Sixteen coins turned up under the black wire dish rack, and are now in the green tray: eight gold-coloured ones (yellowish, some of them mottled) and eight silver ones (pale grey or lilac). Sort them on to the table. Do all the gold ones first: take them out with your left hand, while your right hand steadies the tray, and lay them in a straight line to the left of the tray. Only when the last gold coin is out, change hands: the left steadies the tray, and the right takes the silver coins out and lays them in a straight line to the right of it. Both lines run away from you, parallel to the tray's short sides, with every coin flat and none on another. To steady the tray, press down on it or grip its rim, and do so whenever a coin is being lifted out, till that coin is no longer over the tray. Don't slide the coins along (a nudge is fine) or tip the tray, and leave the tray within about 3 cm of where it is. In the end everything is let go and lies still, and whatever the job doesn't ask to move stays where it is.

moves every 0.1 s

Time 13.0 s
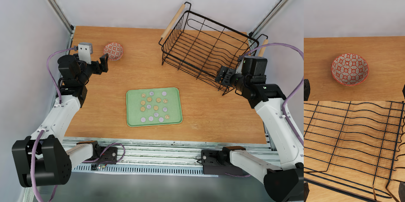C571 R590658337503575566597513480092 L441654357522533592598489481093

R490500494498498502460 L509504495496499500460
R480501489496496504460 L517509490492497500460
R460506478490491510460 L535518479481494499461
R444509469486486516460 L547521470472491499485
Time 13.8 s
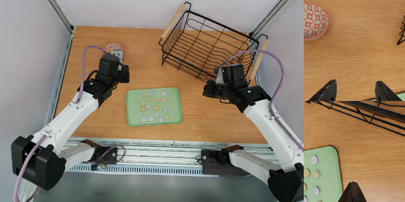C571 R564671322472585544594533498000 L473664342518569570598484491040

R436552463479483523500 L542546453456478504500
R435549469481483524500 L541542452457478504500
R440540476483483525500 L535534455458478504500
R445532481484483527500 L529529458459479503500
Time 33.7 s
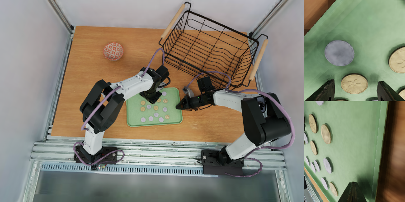C571 R538706311424565493564576508000 L498705320499600498579500439044

R506509498499501494500 L496503505
R506509499500501495500 L496502504
R506509500500501495500 L495501504
R506509499500501495500 L495501504
R506509499500501494500 L495501504
R506509498499501494500 L495501504
R506509498499501494500 L496501503
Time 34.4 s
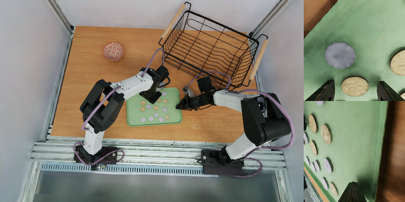C571 R538706311424565493564576508000 L498705321500600498579499439044

R506509499500501495500 L496501503
R506509500500501495500 L496501502
R506509500500501495500 L496501502
R506509499500501494500 L496501502
R506509498499501494500 L496501502
R506509499500501495500 L496501502
R506509499500501495500 L496501502
R506509499500501495500 L496501502
R506509498499501494500 L496501502
R506509498499501494500 L496501502501499501471
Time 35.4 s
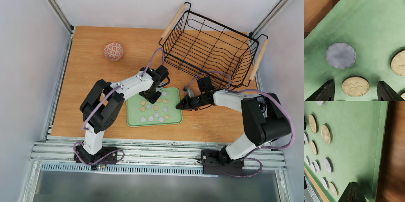C571 R538706311424565493564576508000 L498705321499600498580499439039

R506509499499501494500 L496501502501499501471
R506509499500501495500 L498501500500499500481
R506509500500501495500 L500501498500500500492
R506509499500501495500 L499501498500500501492
R506509499500501494500 L499501498500500501492
R506509499500501494500 L499487499
R506509499499501494500 L499473498
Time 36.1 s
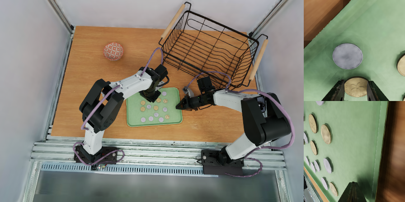C571 R538706311424565493564576508000 L497705322499600498580500440024

R506509499500501495500 L497465500
R506509499500501495500 L495458502
R506509499500501495500 L499461505503500498490
R506509499499501494500 L500465505504500497490
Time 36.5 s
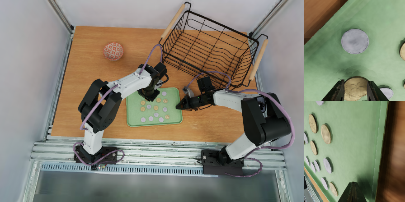C571 R538706311424565493564576508000 L495701321497600496581500441024

R506509498499501494500 L503471504504501497490
R506509499499501494500 L504476504503501497490
R506509500500501495500 L504478504503501497490
R506509500500501495500 L505478505504501497490
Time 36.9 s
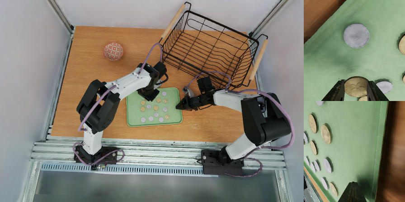C571 R538706311424565493564576508000 L495699321497600496580500440024

R506509500500501495500 L505479505504501497490
R506509499500501495500 L504484504503500498490
R506509499500501495500 L502492502
R506509498500501494500
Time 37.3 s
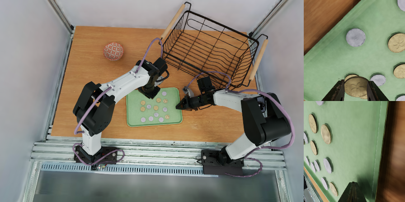C571 R538706311424565493564576508000 L496693323500600500580500440024

R506509498499501494500 L499504498
R506509498499501494500 L500505499
R507509499499501494500 L500505499
R506509499500501495500 L500504499
R506509499500501495500 L500504499
R506509499500501495500 L500504499
R506509499500501494500 L500504499
R506509499499501494500 L500504499
R506509498499501494500 L500504499
R506509499500501495500 L500504499
R506509500500501495500 L500504500
R506509500500501495500 L500504500
R506509499500501494500 L500504500
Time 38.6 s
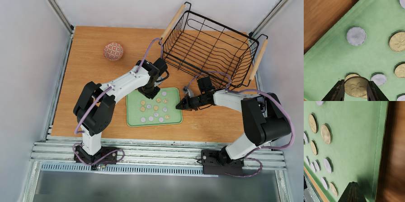C571 R538706311424565493564576508000 L496694322499600499580500440024

R506509498499501494500 L500503500
R506509499499501494500
R506509499500501495500
R506509500500501495500
R506509499500501495500 L484500504
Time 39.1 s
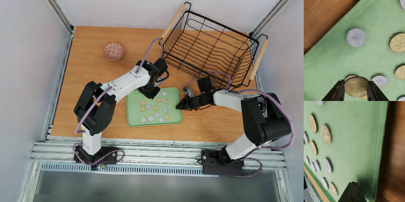C571 R538706311424565493564576508000 L496694323499600499580500440024

R506509499500501494500 L467499508500498500490
R506509499500501494500 L444497515500497500490
R506509499499501494500 L429490522501496499490
R506509499499501494500 L425482527504498497490
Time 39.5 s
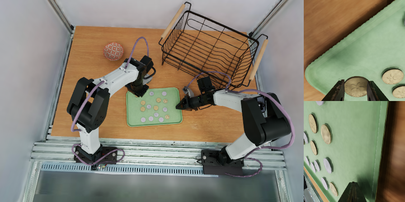C571 R538706311424565493564576508000 L479698326496600494585500447024

R506509499500501495500 L426478528506500496490
R506509500500501495500 L435489523505502497490
R506509500500501495500 L442501519504503498490
R506509499500501494500 L464512512503503498490
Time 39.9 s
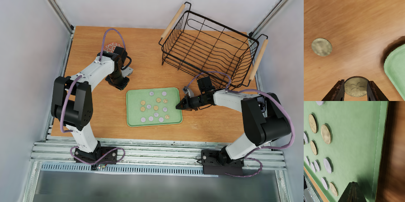C571 R538706311424565493564576508000 L457697333499600496588499452024

R506509499500501494500 L482519508503503499490
R506509499500501494500 L496518506503504499490
R506509499500501495500 L501516504503504499490
R506509499500501495500 L502511504502503499490
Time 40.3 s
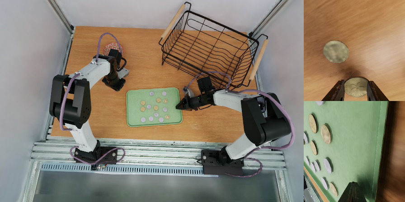C571 R538706311424565493564576508000 L453703334499600497587500452024

R507509499499501494500 L502507504502503499490
R506509499499501494500 L502503504
R506509499499501494500 L501502502
R506509499500501495500
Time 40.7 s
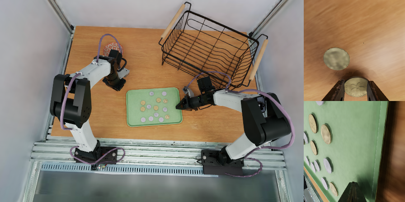C571 R538706311424565493564576508000 L454704335499600499587500451024

R506509500500501495500
R506509500500501495500
R506509499500501495500
R506509499500501494500
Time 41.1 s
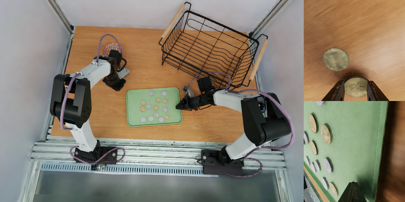C571 R538706311424565493564576508000 L454704335499600499587500450024

R506509498499501494500
R506509498499501494500
R506509499500501495500
R506509500500501495500
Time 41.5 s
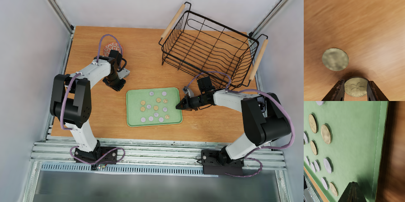C571 R538706311424565493564576508000 L454704335499600499586500449024

R506509499500501495500
R506509499500501494500
R506509498499501494500 L501502500
R506509498499501494500 L501504500
R506509499500501494500 L501504500500499500514
R506509500500501495500 L501503500500499500513
R506509500500501495500 L501502500500499500511
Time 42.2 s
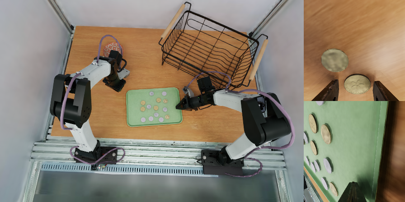C571 R538706311424565493564576508000 L454705335499600499586500449036

R506509499500501495500 L501501500
R506509499500501494500 L501487500
R506509499500501494500 L501474500
R506509499499501494500 L511463498500502500509
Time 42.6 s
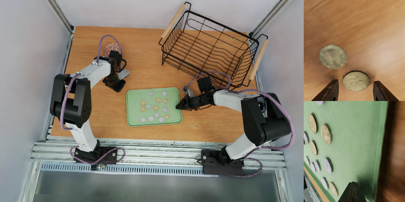C571 R538706311424565493564576508000 L454704334499600497586499449038

R506509499499501494500 L523453498501505499509
R506509499500501495500 L548458493502509499506
R506509500500501495500 L567466486502510499500
R506509500500501495500 L579477481502510499500
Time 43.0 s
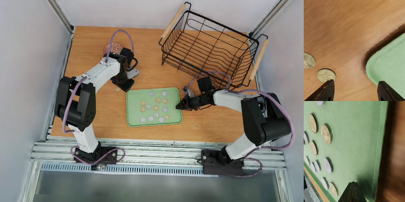C571 R538706311424565493564576508000 L468696332499600498579500439045

R506509499500501494500 L581483480501509499500
R506509499500501494500 L579487482501507499500
R506509499500501494500 L578492484500506500500
R506509499500501494500 L572502484499506500500
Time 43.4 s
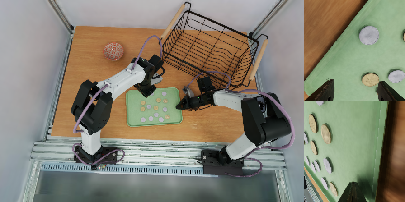C571 R538706311424565493564576508000 L495694325500600500569500427045

R506509499500501494500 L568507484499507500500
R506509499500501494500 L543515489499505500500
R506509499500501494500 L524520495499505500500
R506509499500501494500 L508518500
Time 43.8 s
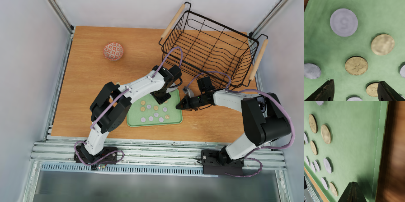C571 R538706311424565493564576508000 L510700320498600498561500421045

R506509499500501495500 L502516506
R506509499500501495500 L501513505
R507509499500501494500 L500512504
R506509498499501494500 L500509504
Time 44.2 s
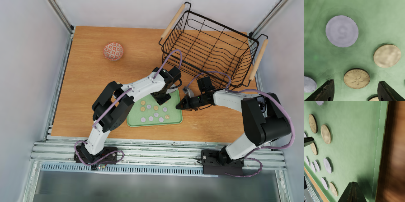C571 R538706311424565493564576508000 L510704320499600498561500421045

R506509498499501494500 L500508504
R506509499500501495500 L500505503
R506509500500501495500 L499504503
R506509500500501495500 L498502502
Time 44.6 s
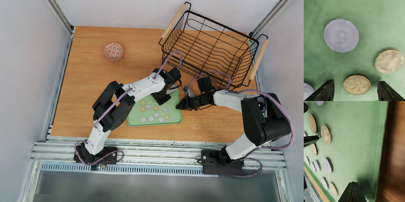C571 R538706311424565493564576508000 L510705320499600499561500421045

R506509499500501494500 L498502502
R506509499500501494500 L498501502
R506509499500501494500 L499501503
R506509499500501494500 L499501502
R506509499500501494500 L499501502
R506509499500501494500 L499501502
R506509499500501494500 L499501502
R506509499500501494500 L499501502
R506509499500501494500 L499501502
R506509499500501495500 L499501502
R506509499500501494500 L499501502501499501471
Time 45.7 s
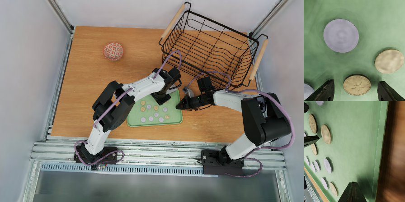C571 R538706311424565493564576508000 L510705321499600499561499421040

R506509499499501494500 L499501502501499501471
R507509499499501494500 L500501500500500500481
R506509499500501494500 L502501498500500500492
R506509500500501495500 L502501498500500500492
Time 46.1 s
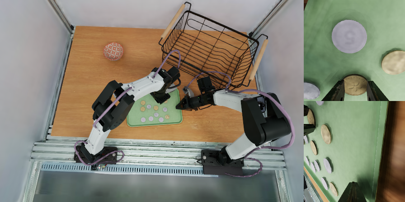C571 R538706311424565493564576508000 L510705321499600499562500421024

R506509500500501495500 L501501498500500500492
R506509499500501495500 L501487498
R506509499500501494500 L501474498
R506509499500501494500 L498466499
R506509499499501494500 L495459500
R506509499500501494500 L496464500
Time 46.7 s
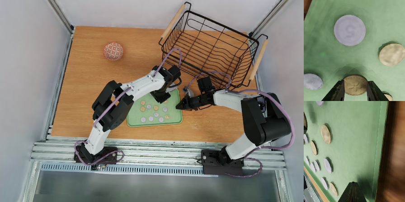C571 R538706311424565493564576508000 L509702321497600497562499422024

R506509499500501495500 L497469500
R506509500500501495500 L499471502503500498490
R506509499500501494500 L501471504504500497490
R506509499499501494500 L502472505504500496490
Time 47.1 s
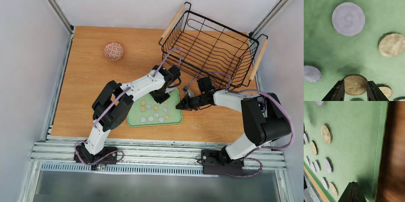C571 R538706311424565493564576508000 L508701320495600495562499422024

R506509499499501494500 L502472505504500496490
R506509499500501495500 L503474505504500496490
R506509500500501495500 L501481504503500497490
R506509499500501495500 L499492502
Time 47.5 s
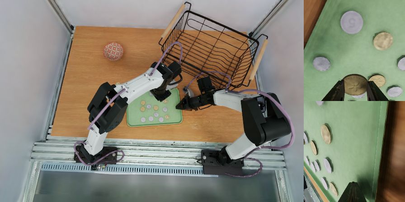C571 R538706311424565493564576508000 L509694321500600500562500422024

R506509499500501494500 L498502500
R506509498499501494500 L498506499
R506509499499501494500 L499506499
R506509499500501494500 L500506499
R506509500500501495500 L500506499
R506509500500501495500 L500506499
R506509499500501495500 L500506499
R506509499500501494500 L500506499
R506509499500501494500 L500505499
R506509499499501494500 L500505499
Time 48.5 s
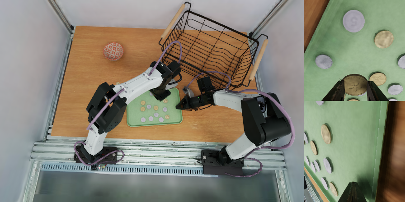C571 R538706311424565493564576508000 L509693321500600500562500422024

R506509499500501494500 L484504501499497501490
R506509499500501494500 L468503502499495501490
R506509500500501495500 L444500504500491500490
R506509499500501495500 L431490508502489498490
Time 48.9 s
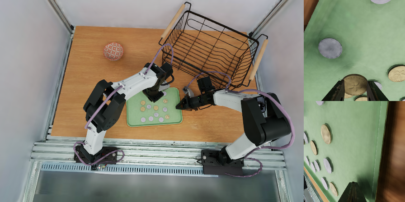C571 R538706311424565493564576508000 L496699320494600493567499426024

R506509499500501494500 L428479513506488496490
R506509499500501494500 L431476516508489495490
R506509499499501494500 L431481513507490496490
R506509499500501494500 L429487510505491498490
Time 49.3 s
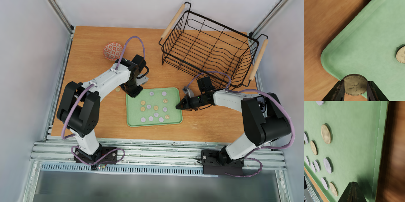C571 R538706311424565493564576508000 L472695324498600495578499437024

R506509499500501495500 L436499508504491498490
R506509500500501495500 L444508508504491499490
R506509499500501494500 L466516506504493499490
R506509499499501494500 L485520505504494499490
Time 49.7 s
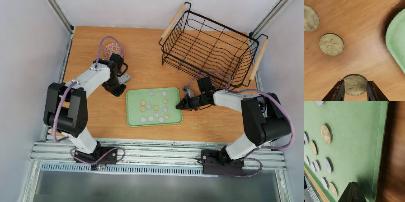C571 R538706311424565493564576508000 L455699325499600495585498448024

R506509499499501494500 L498516506505497499490
R506509499500501494500 L502514506504498499490
R506509500500501495500 L503511505503499499490
R506509500500501495500 L503509503
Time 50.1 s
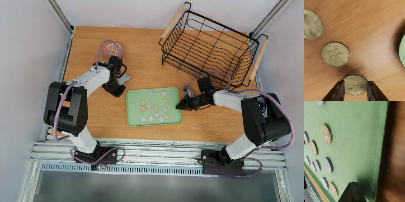C571 R538706311424565493564576508000 L454703326499600498586499448024

R506509499500501495500 L503506501
R506509499500501494500 L502504500
R506509499500501494500 L502502499
R506509499499501494500 L502502498
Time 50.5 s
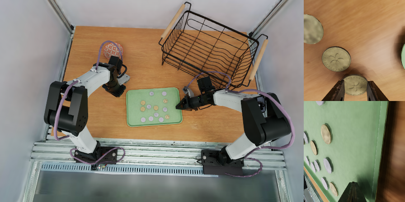C571 R538706311424565493564576508000 L454704327500600499586500448024

R506509499500501494500 L502502498
R506509499500501494500 L502502498
R506509500500501495500 L502502498
R506509499500501495500 L501501499
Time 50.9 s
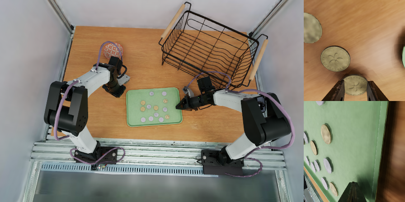C571 R538706311424565493564576508000 L454704327500600499586500449024

R506509499500501494500
R506509499500501494500
R506509499499501494500
R506509499499501494500
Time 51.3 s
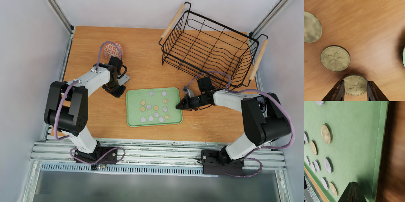C571 R538706311424565493564576508000 L454704327500600499586500449024

R506509499500501495500
R506509500500501495500 L501502500
R506509500500501495500 L501504500
R506509499500501494500 L500504500500500500514
R506509499500501494500 L500503499500500500513
R506509499500501494500 L500501499500500500511
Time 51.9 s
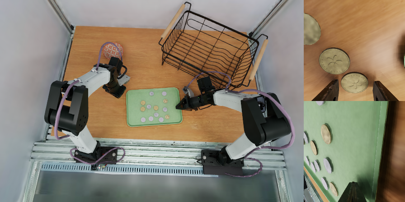C571 R538706311424565493564576508000 L454705327500600499586499449036

R506509499500501494500
R506509499500501494500 L500486500
R506509499500501494500 L500473500
R506509499500501494500 L509462499500500500510
R507509499500501494500 L519452501502499500510
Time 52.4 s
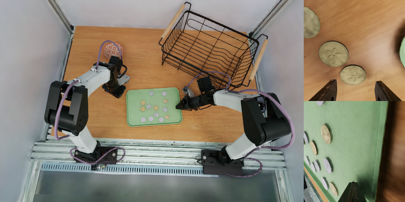C571 R538706311424565493564576508000 L455702326499600496586499450042

R506509499500501494500 L544458499503499500506
R506509499500501494500 L562468495
R506509499500501495500 L574480491501497500500
R506509499500501495500 L575488491500495500500
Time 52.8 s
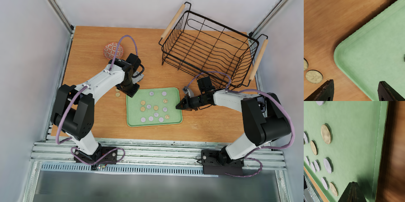C571 R538706311424565493564576508000 L475694325501600500584500446045

R506509499500501494500 L573495493499492501500
R506509499499501494500 L572497493498491501500
R507509499499501494500 L573495494499491501500
R506509499500501494500 L573493493500492501500
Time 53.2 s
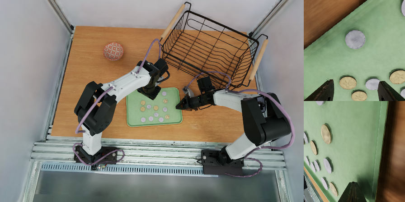C571 R538706311424565493564576508000 L501694322500600500586500449045

R506509500500501495500 L566499493500492501500
R506509499500501495500 L559506493499493502500
R506509500500501494500 L535515495499493502500
R506509499500501494500 L517520497499494502500
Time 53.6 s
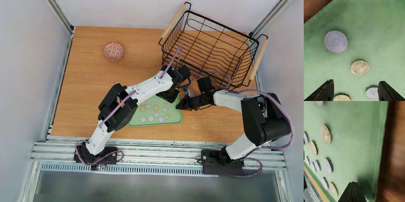C571 R538706311424565493564576508000 L520699319500600499587500451045

R506509499500501494500 L501518499499495502500
R506509499500501495500 L499514504501496500500
R506509499500501494500 L499513504
R506509499500501494500 L498513503
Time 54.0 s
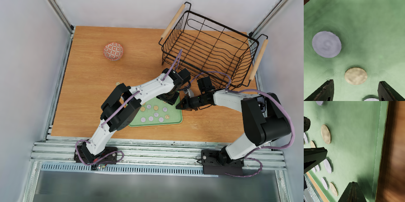C571 R538706311424565493564576508000 L520703318499600499589500454045

R506509499499501494500 L499510504
R506509499500501494500 L499508504
R506509499500501495500 L499505504
R506509500500501495500 L498504503
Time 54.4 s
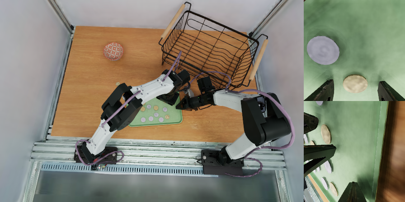C571 R538706311424565493564576508000 L520705318500600499589500454045

R506509499500501494500 L498502503
R506509499499501494500 L497502502
R506509499499501494500 L497502502
R506509499500501495500 L497502502
R506509500500501495500 L497501502
R506509500500501495500 L497501502
R506509499500501494500 L497501502
R506509499500501494500 L497501502
R506509499500501494500 L497501502
R506509499500501494500 L498501502
R506509499500501494500 L498501501
R506509499500501494500 L498501501
R506509499500501494500 L499501501
R507509499500501494500
R507509499500501494500 L499501500500500501470
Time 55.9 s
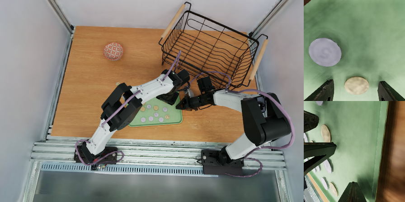C571 R538706311424565493564576508000 L520705319500600499589500455040

R506509499500501494500 L499501500500500501470
R506509499500501495500 L500501499500500501481
R506509500500501495500 L501501498499501501493
R506509499500501494500 L501501499500501501493
R506509499500501494500 L501501498500501501493
R506509499499501494500 L501487499
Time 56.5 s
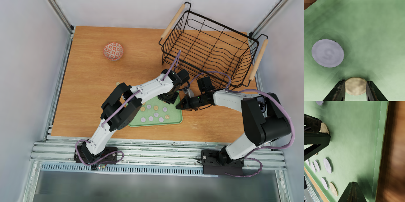C571 R538706311424565493564576508000 L520705319500600499589500455023

R506509499500501494500 L500474499
R506509499500501494500 L497466499
R506509500500501495500 L496459499
R506509499500501495500 L497465499
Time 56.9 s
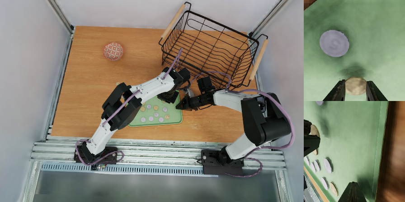C571 R538706311424565493564576508000 L518702318496600497589503455023

R506509499500501494500 L499469500502500497490
R506509499500501494500 L502471503503500495490
R506509499499501494500 L504471505504500494504
R506509499500501494500 L505471506504500494500
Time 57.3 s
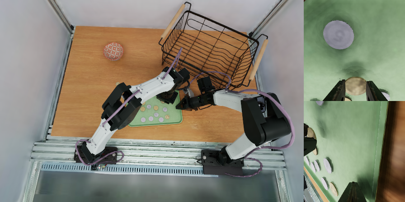C571 R538706311424565493564576508000 L517702317494600495589504455023

R506509499500501494500 L506471505504500494490
R506509500500501495500 L506472505504501494490
R506509499500501495500 L506477504504501495504
R506509499500501494500 L503486502502501497500
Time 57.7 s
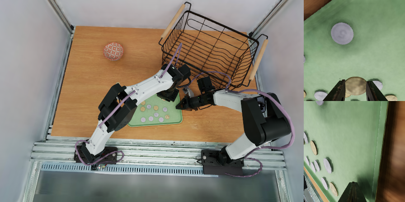C571 R538706311424565493564576508000 L518694319499600499590501455023

R506509499500501494500 L501497500500501499490
R506509499499501494500 L500505499
R506509499500501494500 L499507499499500501504
R506509499500501494500 L500507499
